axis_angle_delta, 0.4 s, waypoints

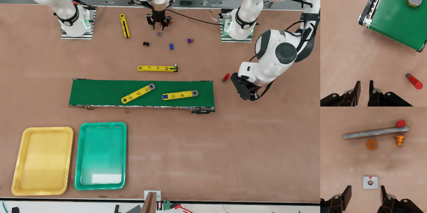R 19 11 54, -1 0 -100, 12 99 0, 55. L 499 428 162, -1 0 -100, -91 -41 1, 20. Camera 865 19 1036, -32 1 -95, -1 100 1

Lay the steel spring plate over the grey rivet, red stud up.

right position: 0.4 0.6 -2.0; rotation: 0.18 -0.98 -0.09 0.7
left position: -0.1 0.0 0.0; rotation: 0.35 -0.42 0.84 0.7; gripper: 2.0
